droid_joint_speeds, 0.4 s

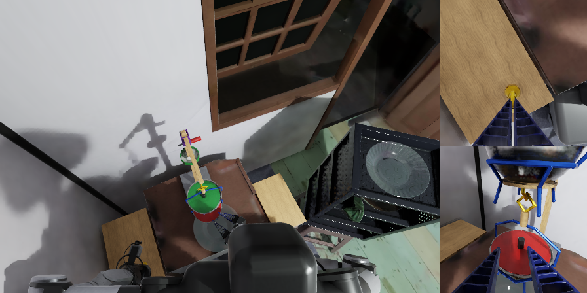R joints -16 -39 72 -107 92 24 20, 283 78 235, 61 79 -10, 79 -61 6, 39. L joints -4 95 -78 -121 -26 30 -17, 123 413 105, 36 -1 -93, -15 -99 -5, 5. Camera 48 59 1342, 46 -1 -89, -4 -100 -1

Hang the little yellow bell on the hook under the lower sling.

[-0.43, -0.30, 0.20, -0.30, -0.91, -0.47, -0.90, 0.47, 0.28, -0.48, 0.13, 0.06, -1.03, 0.26, -0.42, 1.00]
